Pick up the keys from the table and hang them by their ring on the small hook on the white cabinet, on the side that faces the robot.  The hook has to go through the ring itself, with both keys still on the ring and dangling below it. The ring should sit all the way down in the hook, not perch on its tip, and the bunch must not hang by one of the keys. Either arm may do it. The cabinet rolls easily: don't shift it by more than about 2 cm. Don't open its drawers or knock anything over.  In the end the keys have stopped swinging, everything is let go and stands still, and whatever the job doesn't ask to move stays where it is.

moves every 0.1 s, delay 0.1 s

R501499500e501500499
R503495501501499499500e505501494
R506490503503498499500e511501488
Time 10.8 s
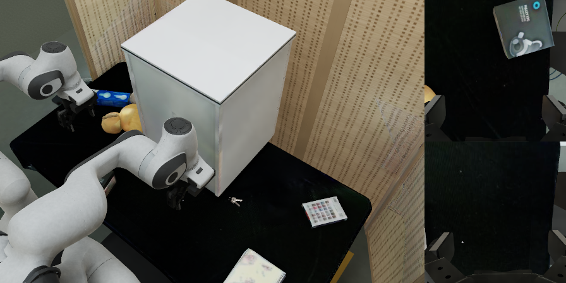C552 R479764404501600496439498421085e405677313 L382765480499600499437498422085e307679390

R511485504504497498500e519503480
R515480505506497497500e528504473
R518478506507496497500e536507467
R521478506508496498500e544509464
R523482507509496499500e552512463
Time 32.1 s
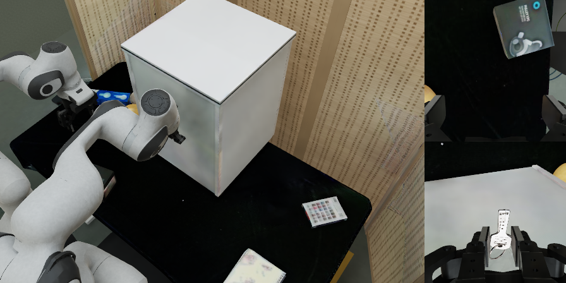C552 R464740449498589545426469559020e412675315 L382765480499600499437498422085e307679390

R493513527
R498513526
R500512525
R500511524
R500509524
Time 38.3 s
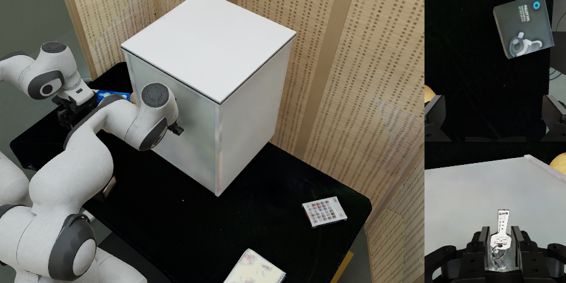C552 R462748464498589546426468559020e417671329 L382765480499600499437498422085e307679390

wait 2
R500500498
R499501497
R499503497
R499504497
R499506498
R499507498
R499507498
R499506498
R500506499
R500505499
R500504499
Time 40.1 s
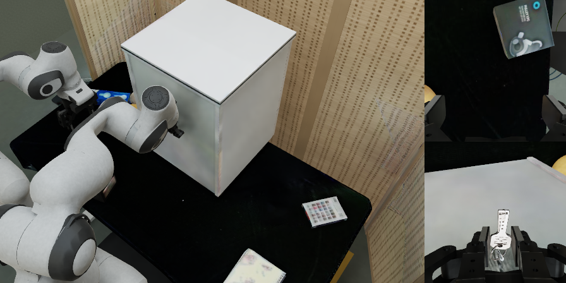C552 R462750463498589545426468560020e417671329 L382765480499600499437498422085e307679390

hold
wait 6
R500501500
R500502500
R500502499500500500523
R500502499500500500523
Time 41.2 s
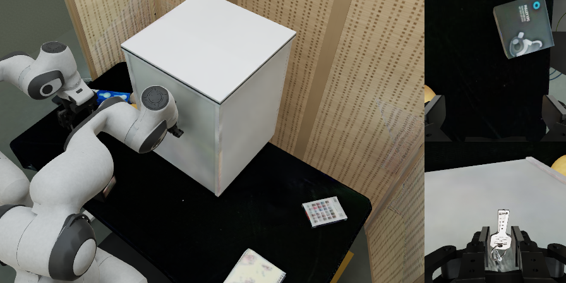C552 R462750463498589546426468560020e417671329 L382765480499600499437498422085e307679390

R500502500500500500523
R500501500500500500514
hold
hold
hold
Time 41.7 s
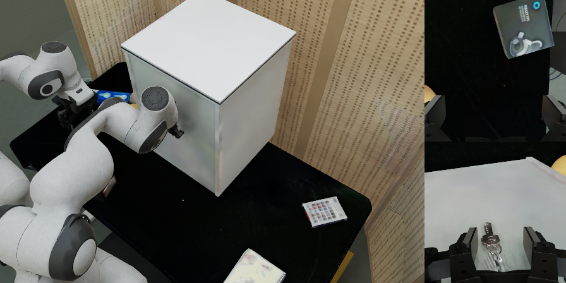C552 R462750463498589546426468560042e417671329 L382765480499600499437498422085e307679390

hold
hold
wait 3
R497497496500500500509
R494495492500500500509
R487486483500500500519
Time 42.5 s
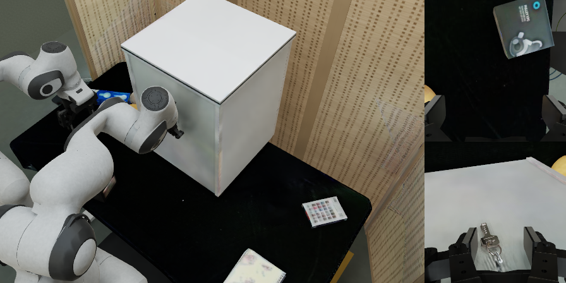C552 R462751463498589546426468559047e417671328 L382765480499600499437498422085e307679390

R481478474500500500511
R476470468499501500522
R474466464499501500512
R477468467499502500522
R481473471499503500512e472516468
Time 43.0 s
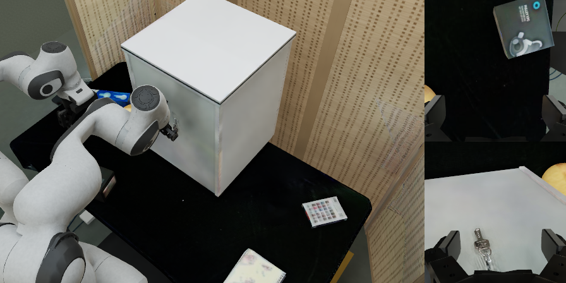C552 R456742457497589546425468557074e413674320 L382765480499600499437498422085e307679390

R488484480499503500510e478511481
R494494487498504500500
R500501492497504500500
R502504495497504500500
R502503496497504500500
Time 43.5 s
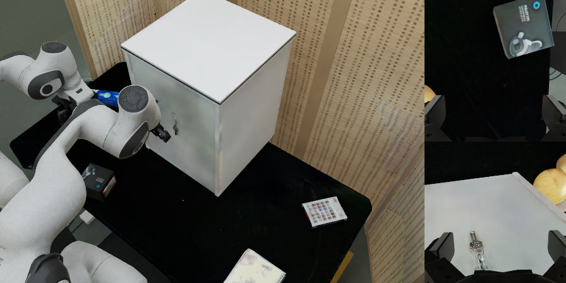C552 R451736451497588547424467557085e407677312 L382765480499600499437498422085e307679390

R502502497497504500500
R501501497498503500500
R501499498
R501498499
R500497500
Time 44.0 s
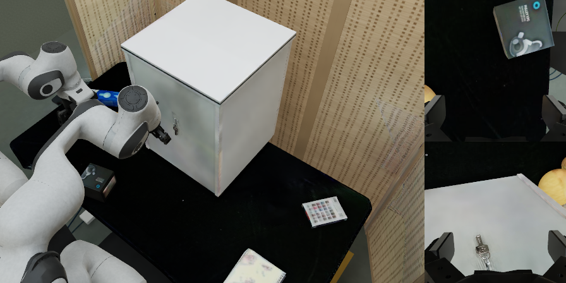C552 R452738451498589545426468560085e406677313 L382765480499600499437498422085e307679390

R500496500
R500497500
R500498500
hold
hold
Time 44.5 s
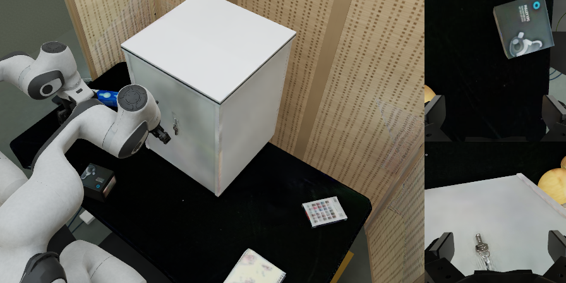C552 R452737451498589546426468560085e406677313 L382765480499600499437498422085e307679390

hold
hold
hold
hold
hold
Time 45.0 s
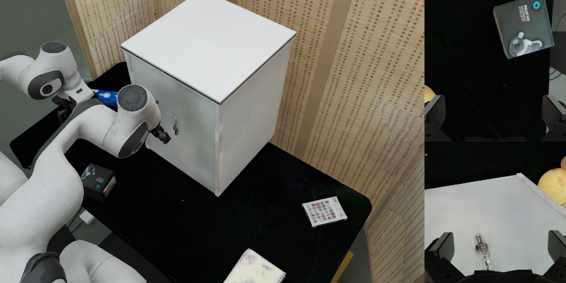C552 R452737451498589546426468560085e406677313 L382765480499600499437498422085e307679390

hold
hold
hold
hold
hold
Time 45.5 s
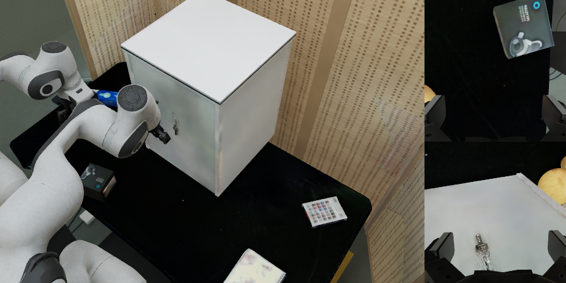C552 R452737451498589546426468560085e406677313 L382765480499600499437498422085e307679390

hold
hold
hold
hold
hold
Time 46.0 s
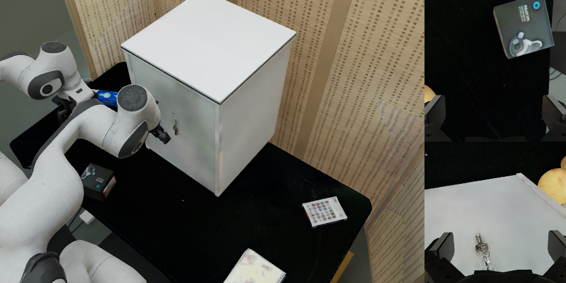C552 R452737451498589546426468560085e406677313 L382765480499600499437498422085e307679390

done
